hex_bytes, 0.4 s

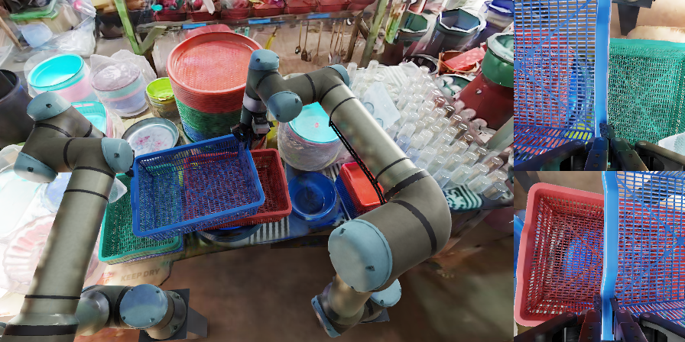R -47 707 594, -20 98 -8, -94 -21 -26, 11. L -420 705 485, 17 98 9, -94 19 -27, 1. Camera 1702, -2 82 57, 100 2 0

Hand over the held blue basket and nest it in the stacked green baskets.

8038118017F08037FFFFF7C37ED7DB87E8A58168C6
